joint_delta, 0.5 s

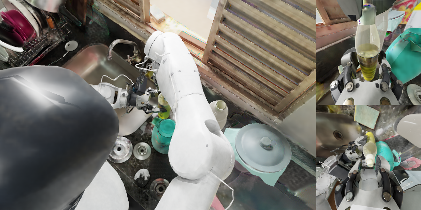R joints 31 -100 -33 -57 56 50 68, 452 59 366, 1 0 -100, 6 -100 0, 38. L joints 60 -48 -34 -89 52 -15 22, 454 53 275, 56 -83 1, -83 -56 0, 58. Camera 125 -183 1179, 31 26 -92, 64 -77 0

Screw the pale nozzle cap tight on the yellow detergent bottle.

R533506504492500502522508 L504506499496500500502512
